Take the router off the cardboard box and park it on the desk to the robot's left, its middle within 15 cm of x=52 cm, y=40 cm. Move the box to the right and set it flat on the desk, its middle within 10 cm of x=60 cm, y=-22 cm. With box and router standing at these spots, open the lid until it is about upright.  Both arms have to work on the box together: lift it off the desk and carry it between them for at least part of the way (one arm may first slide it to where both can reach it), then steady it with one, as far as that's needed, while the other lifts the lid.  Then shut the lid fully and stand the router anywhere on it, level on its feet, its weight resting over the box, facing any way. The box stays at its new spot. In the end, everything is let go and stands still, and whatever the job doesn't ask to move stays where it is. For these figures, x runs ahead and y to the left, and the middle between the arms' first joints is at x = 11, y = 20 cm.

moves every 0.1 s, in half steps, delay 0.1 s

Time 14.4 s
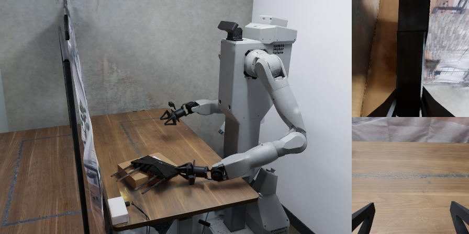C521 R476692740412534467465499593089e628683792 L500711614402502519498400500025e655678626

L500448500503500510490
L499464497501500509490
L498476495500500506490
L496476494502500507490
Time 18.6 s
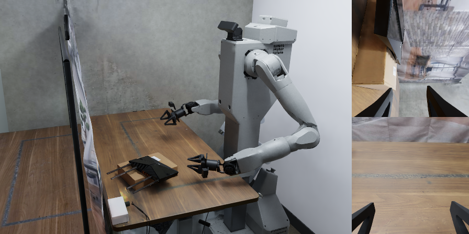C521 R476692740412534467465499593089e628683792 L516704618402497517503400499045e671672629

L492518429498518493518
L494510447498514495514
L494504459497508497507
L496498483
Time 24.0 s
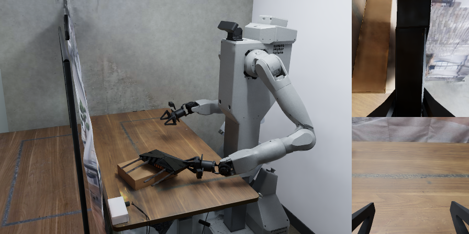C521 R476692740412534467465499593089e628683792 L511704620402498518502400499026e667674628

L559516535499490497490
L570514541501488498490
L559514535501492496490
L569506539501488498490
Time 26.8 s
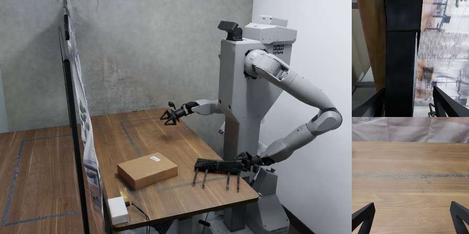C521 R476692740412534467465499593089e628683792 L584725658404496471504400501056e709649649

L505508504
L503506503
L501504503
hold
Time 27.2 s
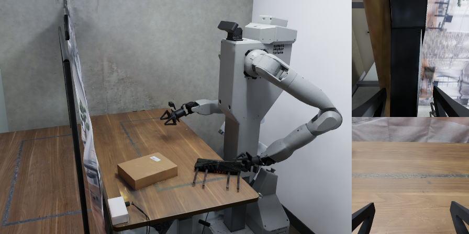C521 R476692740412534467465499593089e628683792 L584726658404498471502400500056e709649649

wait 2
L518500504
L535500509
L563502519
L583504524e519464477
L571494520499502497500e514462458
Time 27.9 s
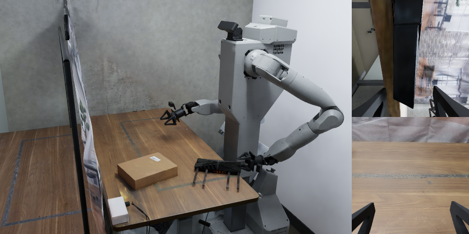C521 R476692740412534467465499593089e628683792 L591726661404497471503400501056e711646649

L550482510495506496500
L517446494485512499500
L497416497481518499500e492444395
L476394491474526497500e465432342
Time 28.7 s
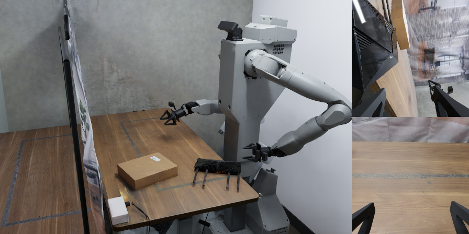C521 R476692740412534467465499593089e628683792 L596710662401499489499402519059e708631621

Re496500511 L344422431426568492500e319408266
L319434418420572491500e309406279
L300444408412578490500e307406297
R494504487499498497500 L286452399407580491500e315408322
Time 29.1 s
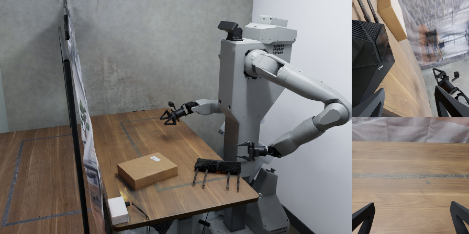C521 R476692741412534467465498594089e627683793 L585705657400502508501407536060e696626602

R486506475499494497500 L279458394405582492500e329418351
R488504481 L314462405417566494500e364428385
R475508465500490496500 L318468404417564493500e382446409
R481508471500492496500 L349472414429550495500e409458434
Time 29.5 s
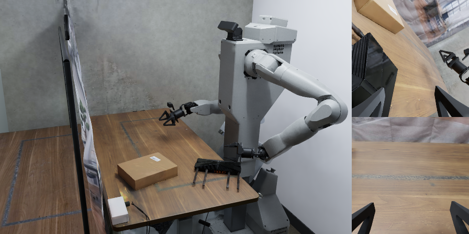C521 R474693737413535465462499593089e624684793 L566703650406511534511419557060e680620587

R470512455498488495500 L354476416435546497500e426480453
R479502471499494497500 L387484432450534496500e447494472
R466516447498486493500 L393488439455532496505e456516486
R469512456498488495500 L411490452465526497505
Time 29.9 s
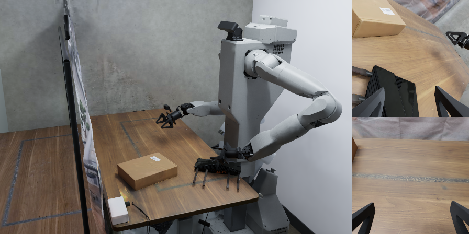C521 R470695730417538459456502590089e616687792 L548701641417526550525438574061e670618581

R451516431496482492500 L417490458470524500500
R466506455500490496500 L427490466477520500500
R454520434499482491500 L432492470479518499500
R467510451498488495500 L437492474481518499500
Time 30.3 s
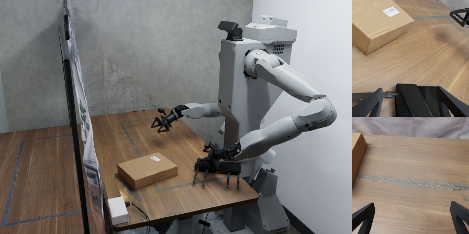C521 R464698719423541451448505585089e605690789 L535702633427539556536453580064e664624580

R453520431497482490500 L435492474480518501500
R464508454498488495500 L437494474481518499500
R451518432499482491500 L437496474481518499507
R464508454500488496500 L433494473481518499507
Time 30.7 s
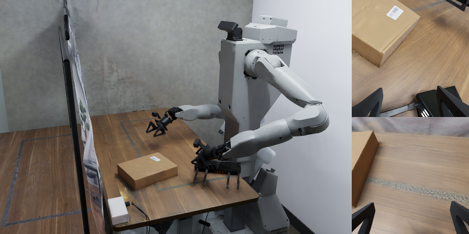C521 R457702708431544442440510579089e593692786 L524703627435549559546464581065e657632581

R451520431499482491500 L435496474481518499500
R464508454498488495500 L433494473479518499500
R451520432500482489500e410494477 L433496473481518499506
R464508453498488493500 L433494475481518499506
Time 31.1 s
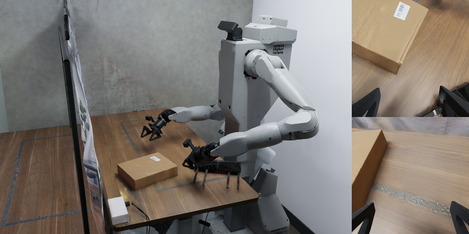C521 R451705697439547435433514573089e580692782 L514704622445558559556474578072e647638582

R476506474500494496500e460496493 L451492484487510500500
R462506452498488495500 L451494484487512500500
R472512460500488496500 L451502482484516498500
R452524433499482491500e411482469 L437508468477518498507
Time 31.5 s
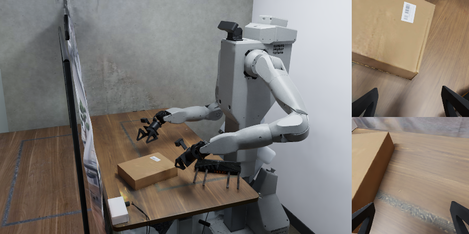C521 R446708689447548431428518568089e571691779 L506706619452566558564481574076e636642583

R460502453498488495500 L427494473481518499507
R444510434498484493500e410476462 L426494475481518499500
R461504456498488495500 L429494473480516501500
R461516449498488493500e433476468 L431502474479520499506
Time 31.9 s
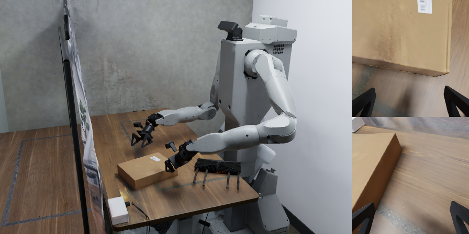C521 R439710678456550425423522560089e558688774 L494708612461575553573491568082e622645584

R473502469499492497500 L449500483485516499506
R468510460500490496500 L437498479483516500500
R477500470499492497500 L454496487487512500500
R479510477501496496500 L455494483487510500500
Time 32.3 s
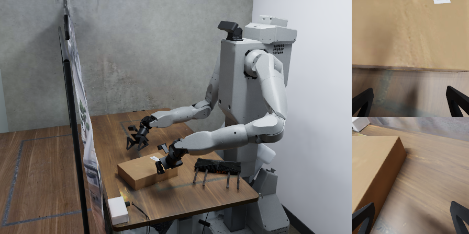C521 R434713671464551422420525554089e548684770 L486711608469582547580497559087e609645585

R482496474499496497500 L463494495492510499500
R487504482 L476500491494506500500
R495502490 L485494501
R497496497 L499496504
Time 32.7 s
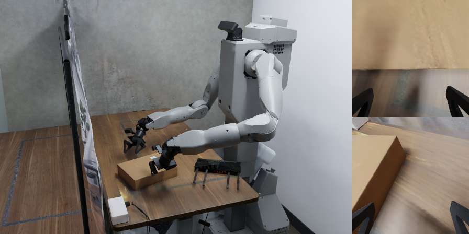C521 R431714667466552422419527552089e543682767 L479711605471585543583500556087e602644586

L500496504
R499496497 L501498503
R501496498
hold
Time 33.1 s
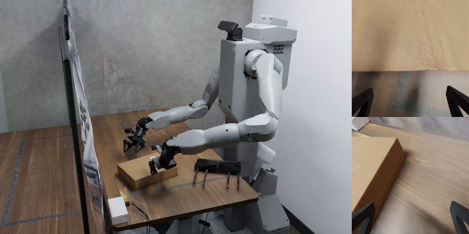C521 R431714667466552421419527552089e543682766 L479711606471585544583500555087e601644587

hold
R505516493 L499524502
R509528486 L499548504500502500500
R516536480 L497564507
R518536481 L500572513
R513526481 L492552521
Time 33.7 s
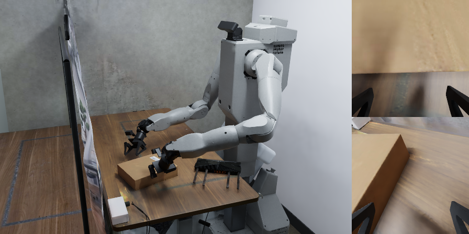C521 R433717664467551420419527551089e544682765 L479718606471585545584500554087e600646589

R512522485 L486530525500502500500
R509516488 L482510525
R507508492 L480502525
R507506492 L482500521
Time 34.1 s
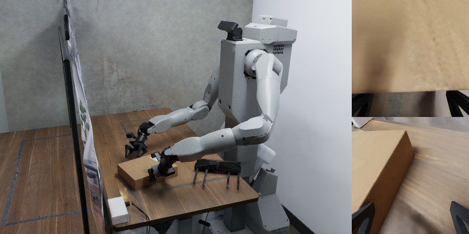C521 R435719661467550420419528551089e545682763 L478724610472585546584499554087e597650592

R507506492 L482498521
R513506488 L484498520500504500500
R518506481 L483498522
R520506480 L482496521
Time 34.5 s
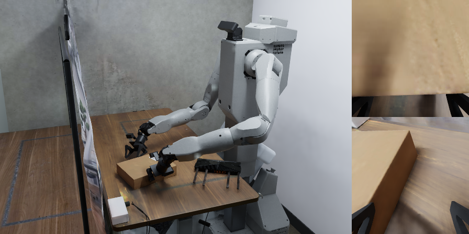C521 R434720660465551421419526553089e545683762 L476724612473585545584498553087e595650593

R524504477 L483494523
R525496479 L486486525
R524488481497494497500 L487480523
R525474479497494497500 L487464523503504503500
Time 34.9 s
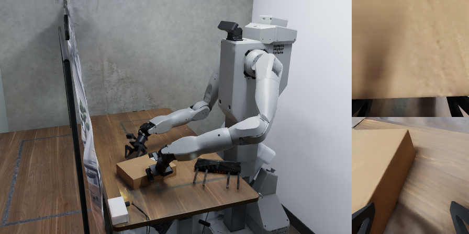C521 R434720660463552423420524555089e546683761 L475725612474586543584498554087e594650593

R523460479496494499500 L487450523502504505500
R521448478494494500500 L485438522504504506500
R518446481494494498500 L482430521504504506500
R520464482494494498500 L481446523506504507500
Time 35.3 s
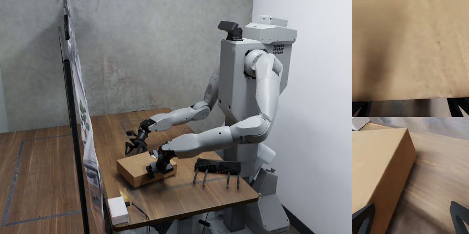C521 R434714660463552423420524555089e546683762 L476720612475587542584499554087e595648592

R520482482494494498500 L483464523506504507500
R520494480497494497500 L485478524507502505500
R522496481497494497500 L486482525505502504500
R520496480497494497500 L486482525505504504500
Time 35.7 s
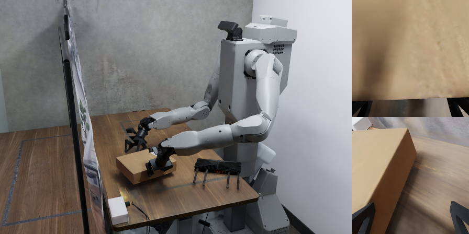C521 R434711660463552423420524555089e546683762 L475717612475587542585499553087e595647591

R518496481496494499500 L486480525505504504500
R517496483496494499500 L487482523505502504500
R519496484497494497500 L485482522504502506500
R517496483497494497500 L487482523505504504500
R517496483497494497500 L489484524505504504500
R517496483496496499500 L485484522505502504500
R519498484497496497500 L485484522505502504500
R517496483497494497500 L488484521505504504500
R517496483496494499500 L487484523505504504500
R517496483496496499500 L485484522505502504500
R517498483 L486484520505502504500
R515496499 L486482531505502504500
R513496516 L488482543505502504500
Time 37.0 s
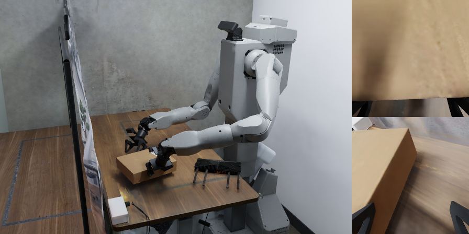C521 R434711660463552423420525554088e546683763 L476717612475587542585498553087e595647591

R515496535 L487482563505502504500
R515500546497500497500 L485486574507504505500
R515502570 L485490597505506504500
R516504587499502497500 L485492614505508504500
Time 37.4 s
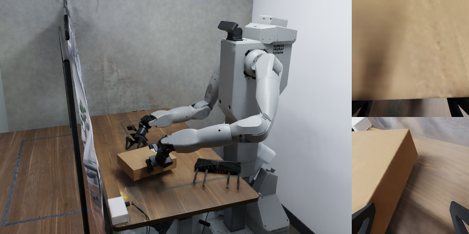C521 R434709668462551422420525555088e548684769 L475715620475587543585498553087e595648592

R517504604499502497500 L483490630505508504500
R516504611499502497500 L481490636505508504500
R517506609499502497500 L484488635503508503500
R518504607499502497500 L483488632503510503500
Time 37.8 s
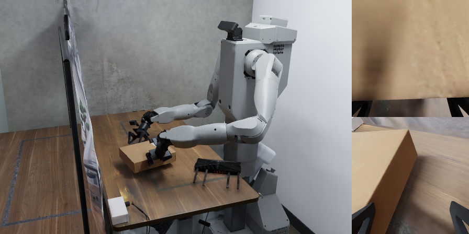C521 R434709690459551424422525558088e553686782 L473715640477587544587498550087e591652596

R518502605499502497500 L483486632503510503500
R518502605499502497500 L482486634505510504500
R518500607 L482482634504508506500
R516500606499500497500e527486583 L480480633504508506500
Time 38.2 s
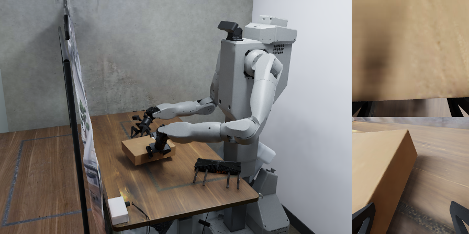C521 R435709713457551426425525561088e559686796 L472716661479587545589497546087e585656603

R517500604499502497500 L482480634502508505500
R518500605 L482482634503510503500
R518500605498502499500 L480480633502510505500
R517500603 L481478632504510506500
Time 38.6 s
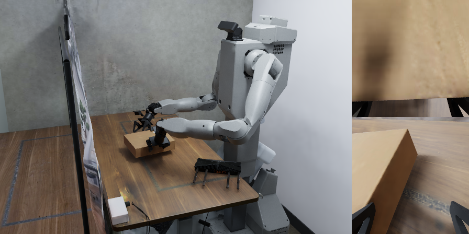C521 R435709736454551428428525564088e564683810 L471716683481587546590498543087e579659612

R518498601499502497500 L483478632505508504500
R518500601499500497500 L483480632505508504500
R518500601498502499500 L482480634502508505500
R518500601 L482480634502510505500
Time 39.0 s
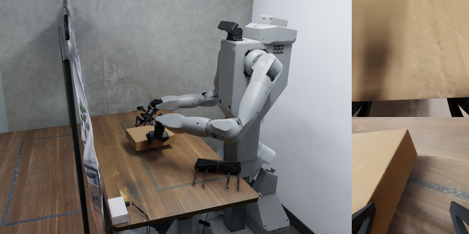C521 R436708758451551430430525567088e569679821 L469715704483587547592497539087e571662623

R519502599499500497500 L483478632503510503500
R517502598499500497500 L483478632505508504500
R515500597499502497500 L482478634504508506500
R517504596 L484482633504508506500
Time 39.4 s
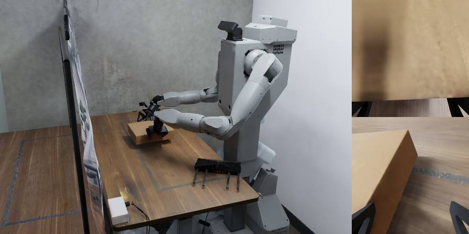C521 R436708781447551432433524570088e573675831 L467715725485587548594497535087e563663636

R519524575497498497500 L486500612502508505500
R516542555 L486518595502506505500e471496566
R516552521 L490530562502504505500
R515550499497496497500 L492528538505504504500
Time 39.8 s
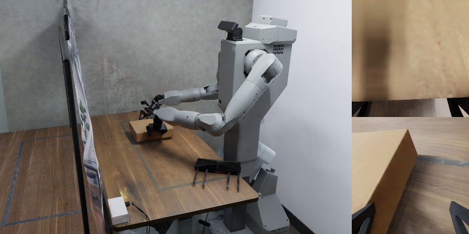C521 R437713798446552434435524572088e575671836 L466720742486587547595498532087e558664648

R513536483496494499500 L491516524505504504500
R513528477496494499500 L492512521504502506500
R511516481497494497500 L496500518493502502500
R510504480497492497500 L498500510481502499500
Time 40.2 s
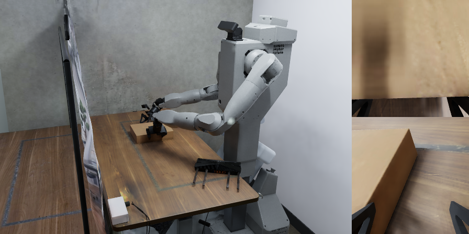C521 R437720801445552434436525573088e575672835 L465725743487587548595497531088e556664651

R509502482496492499500 L497498503470502495500
R507500486498492499500 L497496501466502494500
R506498489498494499500 L496496499468502494500
R505496493 L496496500470502495500
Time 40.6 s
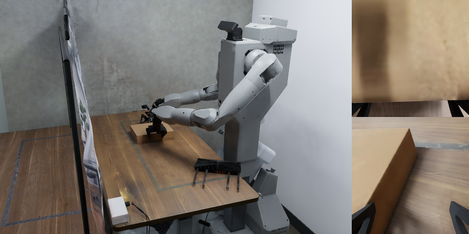C521 R438721801446552433435526572088e574672835 L466725742492595530595498531088e550658654

R505496493 L494496504484500498500
R505496491 L493494508493500502500e474468501
R506496489 L490492505
R504496489 L492494504e502506505
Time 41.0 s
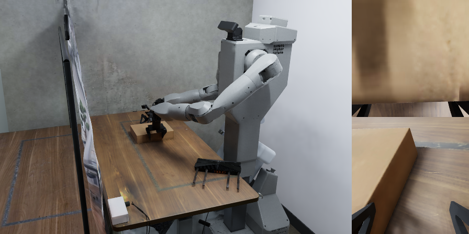C521 R438721801447552433435526572088e574672835 L466725741496598521595498531088e543650655

R504496489 L492496504e511518511
R504496489 L494498504e517526513
R504496491 L501502509e514520509
R504496491 L503500510e508512507
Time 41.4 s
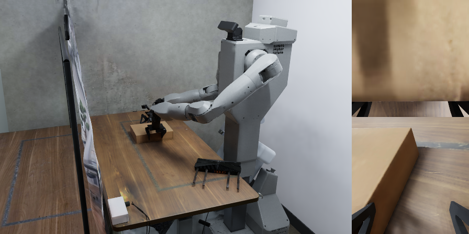C521 R438721801447552433435526571088e574672835 L465725741494598520595500531088e543650655

R504496491 L502500507e508512507
R504496491 L502500507e508512507
R504496491 L501498509e506510507
R504496491 L502500507e506512507
R504496489 L502498507e508512507
R504496489 L502500507e508512507
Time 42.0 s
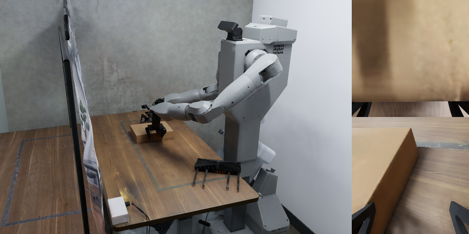C521 R438721801447552433435526572088e574672835 L465725741494598520595499531088e543650655

R504496491 L500500506e508512507
R504496489 L502500507e508512507
R504496489 L500498506e508512507
R504496491 L500498506e507512505
R503496493 L500494506e484476492
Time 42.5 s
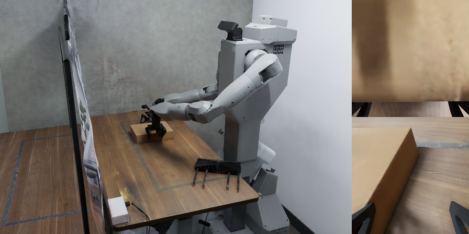C521 R438721801447552433435526572088e574672835 L465725741494598520595499531088e542649655

R502496494 L500488506e479466488
R504496491 L496470505
R503498493 L492456504
R500496494 L489442507
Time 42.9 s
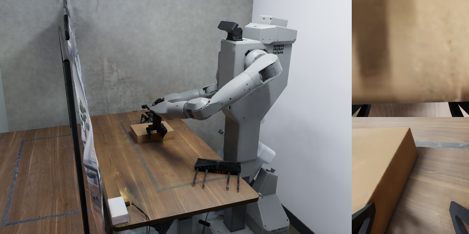C521 R438721801448552432435527571088e574672835 L467724741495598520595498532088e539643653

R500496496 L484432509
R500496496 L485442511
R500496496 L485450511
R500496494 L486470508
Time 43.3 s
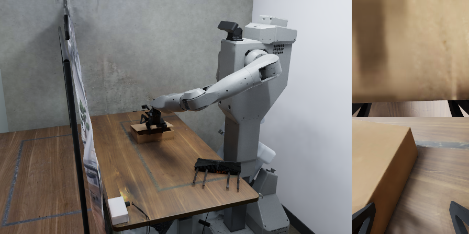C521 R438721801448552432435526571088e574671835 L466715742496598520595498531088e533632650

R502496494 L490484505
R502496494 L492494504
R503496493 L493496502
R503496493 L495496502
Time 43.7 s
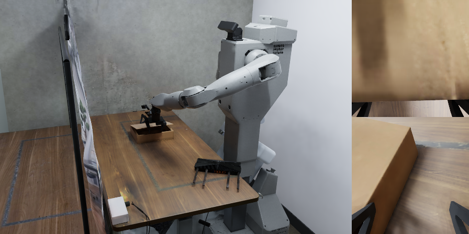C521 R438721801447552433435526571088e574671835 L465712743495598520595498531088e531628650

R503496493 L495498502
R503496493 L495498502
R502496494 L493496502
R503496493 L493496502
R503496493 L495498502
R503496493 L495498502
R503496493 L495498502
R503496493 L493496502
R501496496 L490482509511500506500
R500496500 L489466519520500510500
R499496504 L482442532536498513500
R498496506 L482434538544498514500
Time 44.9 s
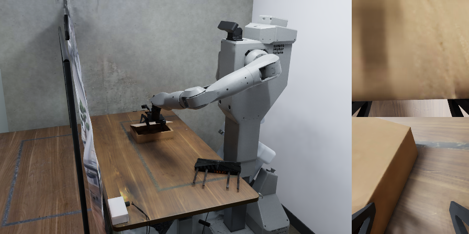C521 R437721802447552433435526571087e574671835 L464707746491595528595499531088e532630647

R499496502 L482430549548498516500
R500496500 L480432552545496517500
R498496499 L480440559542496514500
R497496501 L479448563538496512500
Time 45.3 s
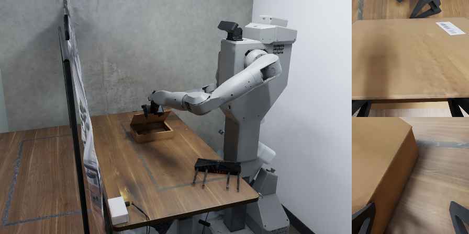C521 R438721802449551431434527570087e573671836 L459689759480578559595501531088e536635643

R492496510 L476458570531498507500
R489498517504504501500 L476464576528500506500
R493500514 L470468585521500506500
R496500511 L468472591518498504500
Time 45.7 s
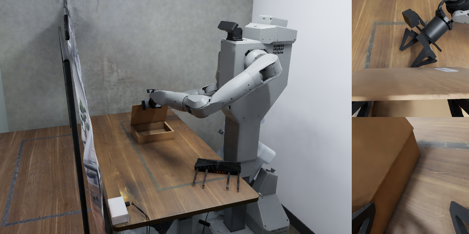C521 R439721800450551430432528568088e573671836 L453679775474561575595500532088e537640651

R497500507 L473484584512500502500
R498502506 L476494574506500502500
R498502506 L481504544
R499500504 L486508525
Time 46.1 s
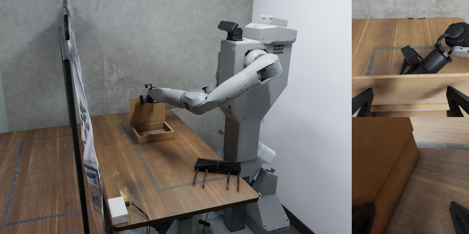C521 R438720800450551430433528568088e573671836 L448674791472553580595500533088e535640665

L492510505
L493512491
L493512485e495492492
L493512485e495492490
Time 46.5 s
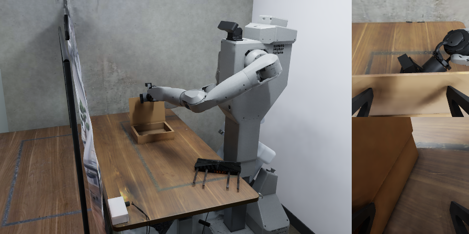C521 R438720800450551430433528568088e573671836 L448673796473552581595500532088e534639670

L491510484
L492512482
L495512485
L495508490
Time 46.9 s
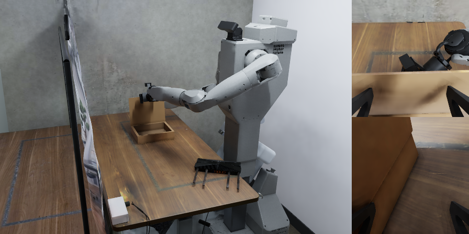C521 R438720800450551430433528568088e573671836 L447673795472552581595500532088e534639670

L498504495
hold
hold
hold
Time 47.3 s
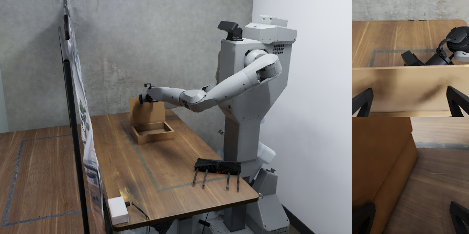C521 R438720800450551430433528568088e573671836 L447674794472553580595501533088e534639668

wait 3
R496482509 L507502488503496497500
R494464517 L512500474505492498500
R492428521 L524506443510484495500
R493400514497498501500 L534514421514478492500
R499388504 L548522394518470487500
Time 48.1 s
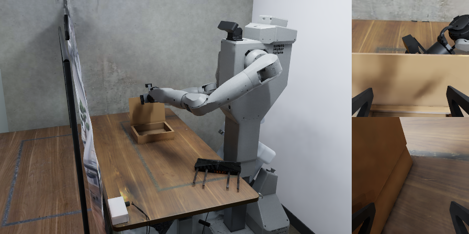C521 R436711804449551431434527570088e572669838 L449672788467550580592498539088e538643661

R502388501498494499500 L552528383518468485500
R504434495 L540524417512476490500e571562430
R508452484 L545522414512476490500e580560434
R510478485 L530512443509484493500
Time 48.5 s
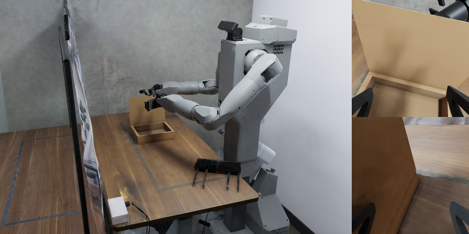C521 R435691806450550429432528568088e571664844 L457676769455546577582488555088e551656645

R516466470500496500500 L542504433516480491500
R522468446504496501500 L545518404516472491494
R519480454 L547514430516480491494
R528486438504494501500 L546530421512478490500
